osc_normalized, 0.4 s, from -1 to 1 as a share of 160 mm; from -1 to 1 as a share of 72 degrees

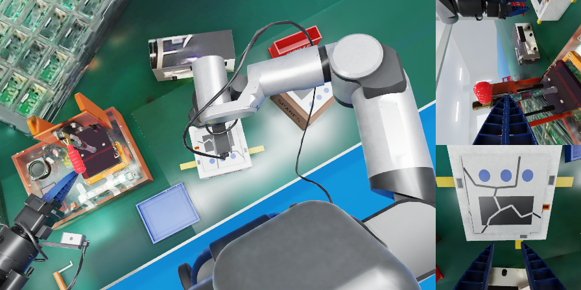R 377 -95 125, 0 0 -100, 26 97 0, 41. L 390 258 276, 49 -83 -25, -13 22 -97, 0. Camera 179 2 1071, 14 -8 -99, -49 -87 0

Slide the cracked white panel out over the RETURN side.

[-0.012, -0.004, -0.141, 0.000, -0.001, -0.005, 0.18, 0.122, -0.205, -0.062, 0.005, 0.007, 0.000, 1.00]
